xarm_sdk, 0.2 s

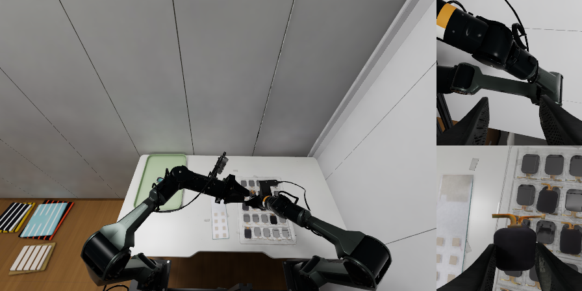R 284 -130 163, 48 25 -84, 18 -97 -18, 34. L 183 -40 419, -15 -96 -25, 3 -25 97, 41. Camera -78 52 977, 65 0 -76, 1 -100 1
right.set_servo_cartesian([283.6, -130.0, 163.3, -167.8, -30.5, 4.5])
right.set_gripper_position(286)
left.set_servo_cartesian([182.9, -39.8, 419.4, 104.2, 3.6, -8.0])
left.set_gripper_position(345)

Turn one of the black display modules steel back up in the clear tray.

right.set_servo_cartesian([285.9, -121.0, 199.6, -163.1, -39.0, 4.6])
right.set_gripper_position(193)
left.set_servo_cartesian([183.0, -44.9, 422.6, 103.3, 3.6, -7.9])
left.set_gripper_position(336)
